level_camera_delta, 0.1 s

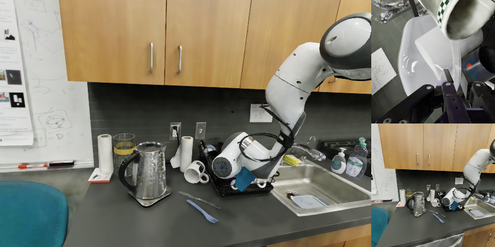R 294 396 820, 47 32 82, -59 81 3, 18. Camera 670, 1 26 97, 100 -6 0

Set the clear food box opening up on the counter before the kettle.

R498502500498499502499
